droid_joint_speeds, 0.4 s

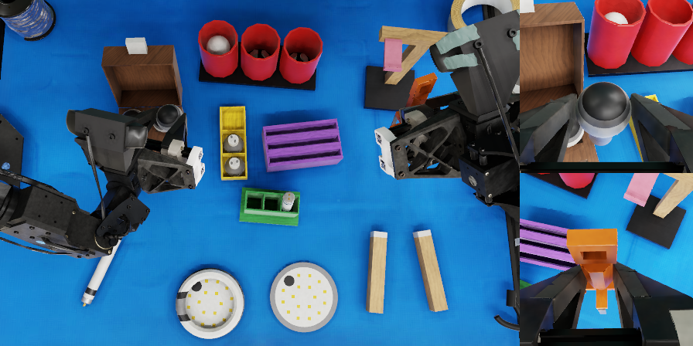R joints 22 -17 23 -36 86 95, 17 -178 253, 56 19 -81, 33 -94 1, 17. L joints -24 7 38 67 74 -143, 45 121 136, 83 -31 -46, -26 -95 17, 35. Camera -145 21 757, 17 -4 -98, -1 -100 4

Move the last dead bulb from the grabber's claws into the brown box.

[0.29, 0.08, 0.86, -0.13, 0.03, 1.45, 1.00, -0.19, 0.32, -0.15, -0.60, 0.54, -0.32, 1.00]
